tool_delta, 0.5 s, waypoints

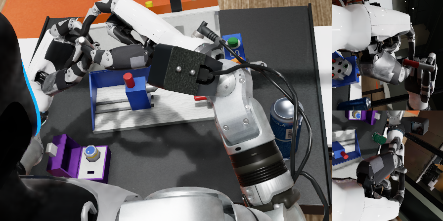R -185 421 425, -98 21 -2, -12 -49 86, 10, tips 10 91 180, 0 116 179, -11 83 117, -28 85 117, -46 87 119. L -181 447 438, 86 -42 -29, -5 49 -87, 10, tips 6 -89 181, -4 -117 177, -16 -83 118, -33 -83 117, -51 -87 118. Camera 740, -13 81 57, 99 16 0

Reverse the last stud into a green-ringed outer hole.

R501500500500500500516t500497501i500505502m500500500 L499501499500500499490t500500500i500500500r500500500
